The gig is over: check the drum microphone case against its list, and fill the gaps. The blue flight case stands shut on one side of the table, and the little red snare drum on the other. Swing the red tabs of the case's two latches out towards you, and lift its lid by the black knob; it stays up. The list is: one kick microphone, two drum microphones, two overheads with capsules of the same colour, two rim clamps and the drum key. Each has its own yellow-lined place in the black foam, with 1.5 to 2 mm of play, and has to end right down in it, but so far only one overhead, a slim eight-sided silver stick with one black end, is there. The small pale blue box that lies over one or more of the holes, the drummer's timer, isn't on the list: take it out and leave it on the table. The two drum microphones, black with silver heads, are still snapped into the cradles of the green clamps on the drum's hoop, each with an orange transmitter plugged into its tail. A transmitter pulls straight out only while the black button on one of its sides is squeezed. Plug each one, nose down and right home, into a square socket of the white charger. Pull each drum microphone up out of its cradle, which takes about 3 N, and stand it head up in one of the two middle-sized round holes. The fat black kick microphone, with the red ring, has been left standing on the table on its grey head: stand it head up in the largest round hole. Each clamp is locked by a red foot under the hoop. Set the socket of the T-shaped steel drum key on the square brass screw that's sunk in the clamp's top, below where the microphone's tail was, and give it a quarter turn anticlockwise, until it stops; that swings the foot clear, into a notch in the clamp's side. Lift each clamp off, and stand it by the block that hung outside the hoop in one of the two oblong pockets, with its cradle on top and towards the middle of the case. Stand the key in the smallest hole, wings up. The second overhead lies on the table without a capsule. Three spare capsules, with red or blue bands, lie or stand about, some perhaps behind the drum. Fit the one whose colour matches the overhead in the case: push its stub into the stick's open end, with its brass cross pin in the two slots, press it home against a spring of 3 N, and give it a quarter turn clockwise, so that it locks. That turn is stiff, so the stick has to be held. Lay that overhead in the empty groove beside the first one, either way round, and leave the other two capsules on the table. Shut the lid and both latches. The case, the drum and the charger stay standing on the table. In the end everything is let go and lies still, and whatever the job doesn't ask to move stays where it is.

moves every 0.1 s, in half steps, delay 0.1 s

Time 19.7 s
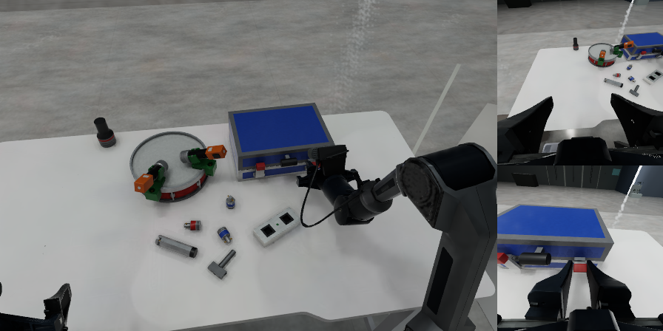C549 R545667396484541590598500518022 L421629300489557582599500513099

R502520483
R502520485
R502518485495500497518
R502520485493500498518
R499512490496500499509
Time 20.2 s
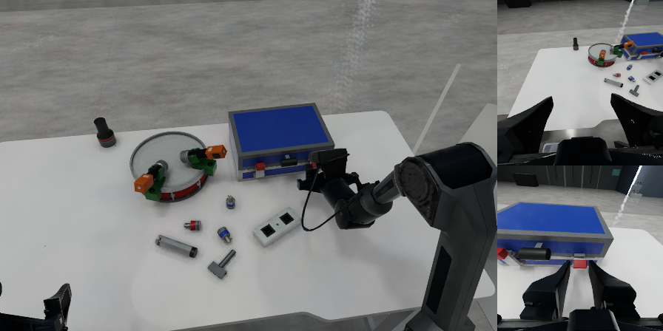C549 R545669395484543589598499518034 L421629300489557582599500513099

R496502499
R496500499
R496498499
R498488492
R500478485
R478468477498500499500
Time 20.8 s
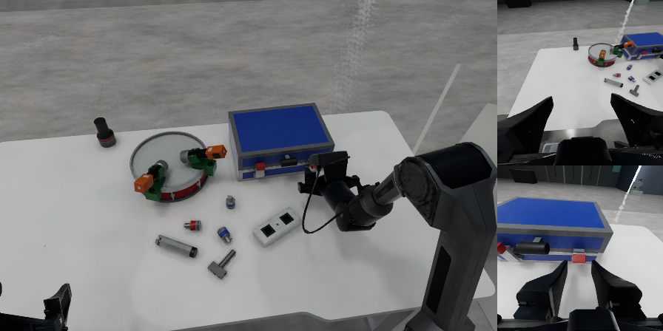C549 R546670393485545588598499517039 L421629300489557582599500513099

R456460474
R432468476495498497500
R423474483493500498500
R429478489494500500500
R426476492494500500500
